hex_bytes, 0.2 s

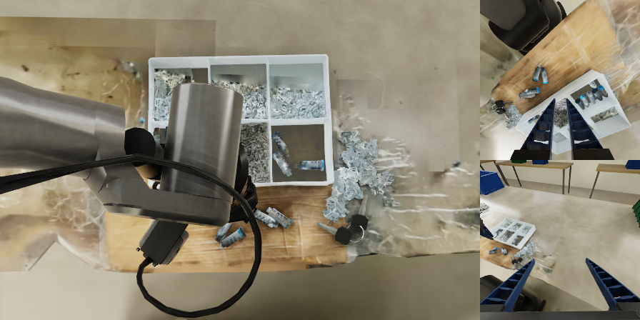R 412 654 44, -30 59 75, 93 0 37, 101. L -32 825 92, 0 100 -1, -82 1 57, 21. Camera 893, 0 99 15, 100 0 0

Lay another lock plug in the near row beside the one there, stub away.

8008008008008008000007ED6E38137FF7EF9F6CB2
